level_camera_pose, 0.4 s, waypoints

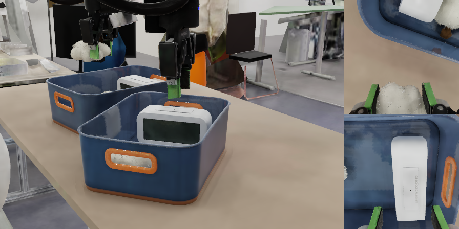R 15 202 795, 2 100 0, 29 -1 96, 57. L -183 201 1162, 0 100 0, -43 0 -90, 51. Camera 327, 0 30 95, 100 -1 0
R504550449502600500529499596057 L454550541500600500457500410051

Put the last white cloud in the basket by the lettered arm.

R509543441502600500529500596057 L461544525500600500485500401012
